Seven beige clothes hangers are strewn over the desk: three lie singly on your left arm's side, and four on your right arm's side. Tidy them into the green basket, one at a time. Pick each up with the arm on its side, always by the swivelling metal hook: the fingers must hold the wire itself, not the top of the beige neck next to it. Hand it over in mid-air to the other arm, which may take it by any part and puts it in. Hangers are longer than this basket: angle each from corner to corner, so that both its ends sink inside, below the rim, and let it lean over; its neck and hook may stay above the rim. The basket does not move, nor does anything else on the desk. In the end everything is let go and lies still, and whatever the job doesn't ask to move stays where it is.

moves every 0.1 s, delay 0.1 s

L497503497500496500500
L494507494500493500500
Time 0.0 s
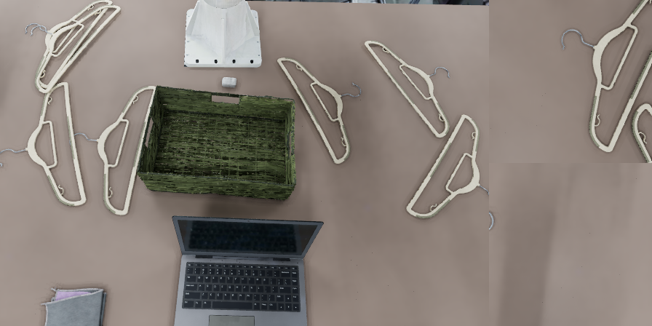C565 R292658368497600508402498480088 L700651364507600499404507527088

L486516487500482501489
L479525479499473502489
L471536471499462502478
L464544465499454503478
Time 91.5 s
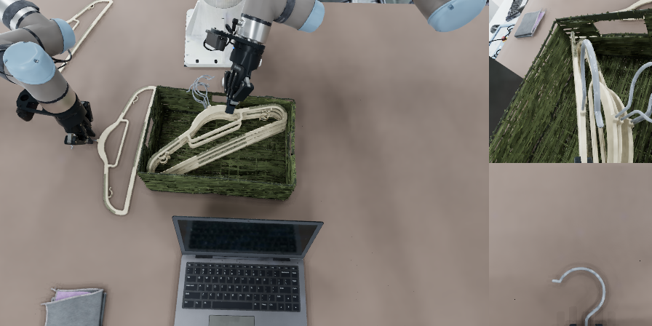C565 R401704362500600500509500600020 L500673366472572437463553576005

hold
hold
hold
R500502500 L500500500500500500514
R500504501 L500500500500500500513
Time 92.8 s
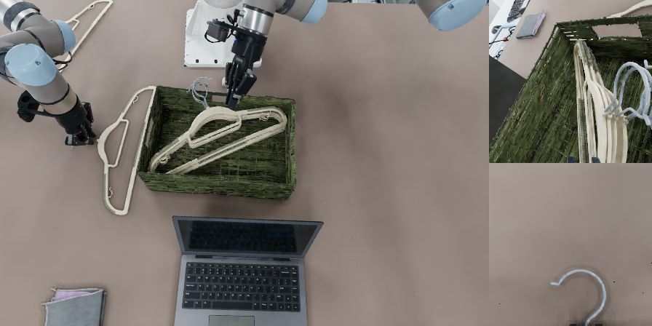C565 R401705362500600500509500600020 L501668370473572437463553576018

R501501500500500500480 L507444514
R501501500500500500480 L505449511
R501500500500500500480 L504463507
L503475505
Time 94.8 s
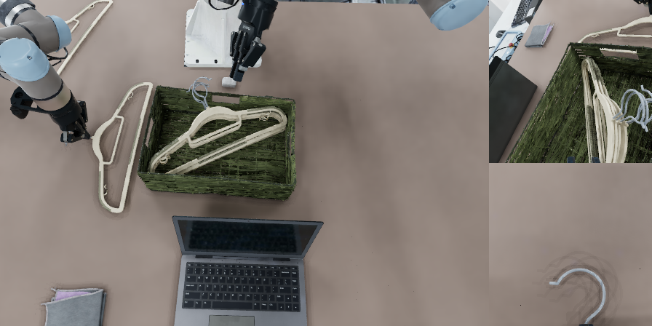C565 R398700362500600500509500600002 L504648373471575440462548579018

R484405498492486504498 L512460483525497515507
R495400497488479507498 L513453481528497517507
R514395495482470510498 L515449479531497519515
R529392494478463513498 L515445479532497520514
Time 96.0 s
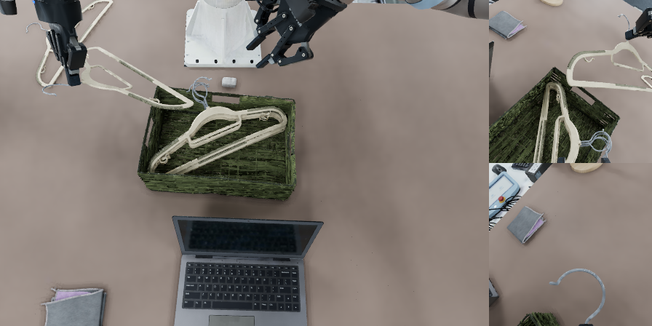C565 R423634356494585448428532561002 L512616360439579496452467582036

R612448488471451517498 L508479491512499507500
R617454488471452516498 L506484493509499505500
R622460488471452516498 L504489495506499503500
R624463488471452516498 L503493496504499502500
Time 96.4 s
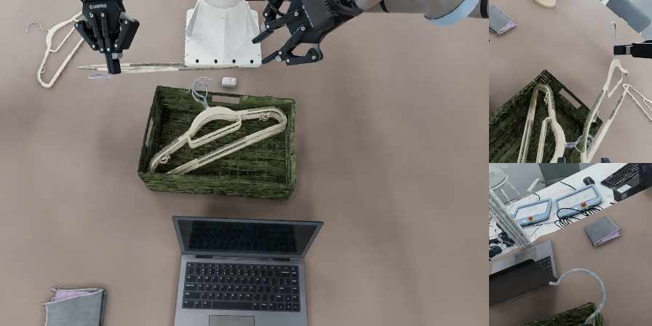C565 R449621352509570430406530518002 L514610358434575504454455577036

R619466489473455516498 L502496497
R613469490474457515498 L502498498
R598473491477463513498 L501499498
R585477492480467511498 L501500498
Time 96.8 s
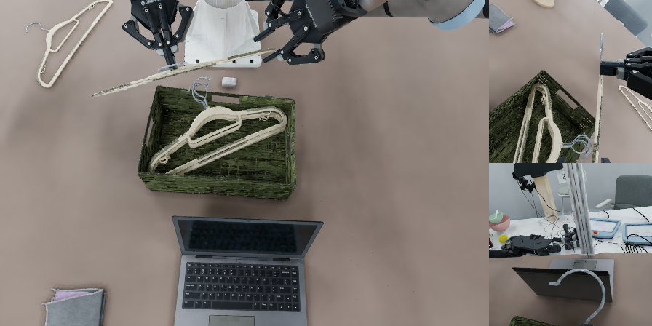C565 R478613349529556423404516476002 L514609357433574506454453575036

R565482494484475509498
R550486495488481507498
R532490496492488504498
R519494497495493502498
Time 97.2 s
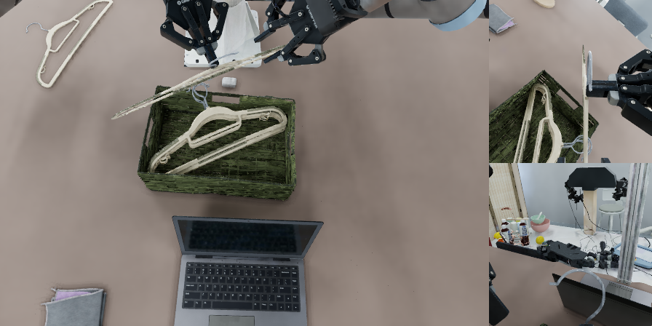C565 R495609347543549424412503453002 L514609357433574506454452575036

R510496498498496501498
R505497499
R502498499
R501498499
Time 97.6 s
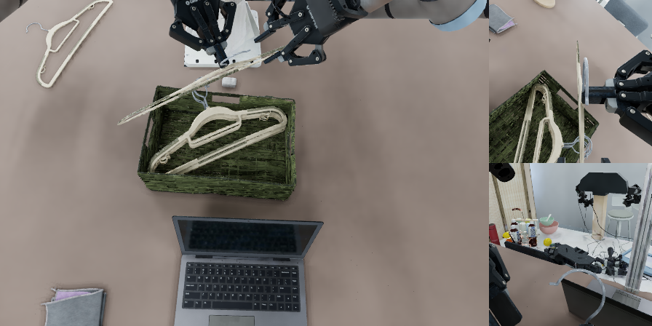C565 R498608347545547424414501449002 L514609357433574506454452575036

hold
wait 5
L495505502500501500500
L489511502
L481521504500502500500
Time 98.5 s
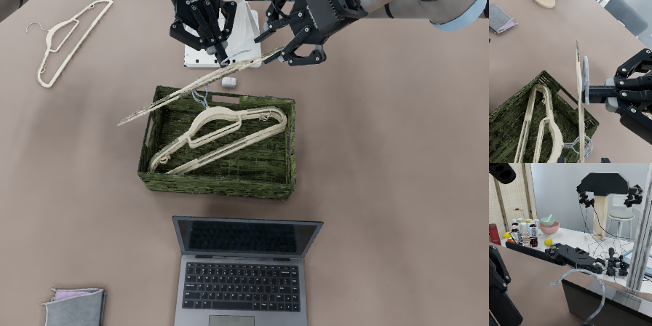C565 R499608347546547425414501448002 L514609357433574506454453575036

L474529504
L471532504
L470532503
L477526503500501501464
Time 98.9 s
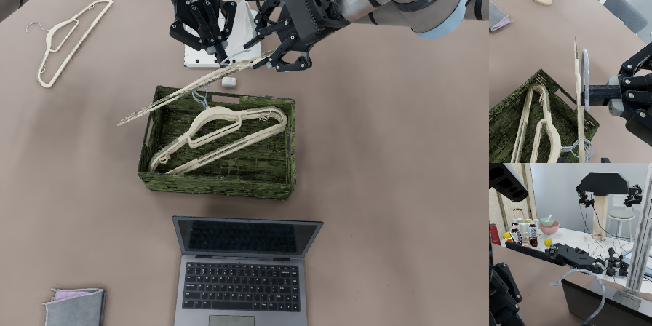C565 R499608346546547425414501449002 L509615358433574506455453576036

L483519502500501501464
L490512501500501501464
L494507501
L497504500500500500477
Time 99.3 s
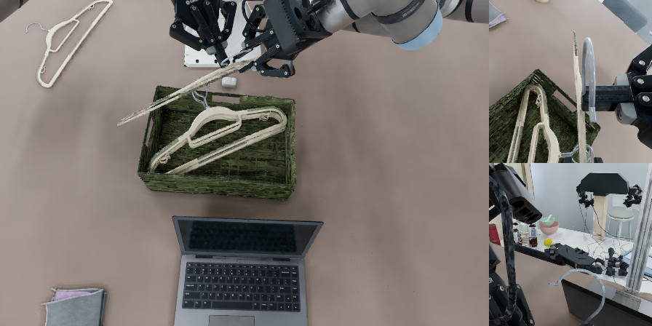C565 R498608346546547425414501449002 L504620358433573507456453576016

L498502500500500500492
L499502500500500500495
L499501500500500500495
L499501500500500500495
hold
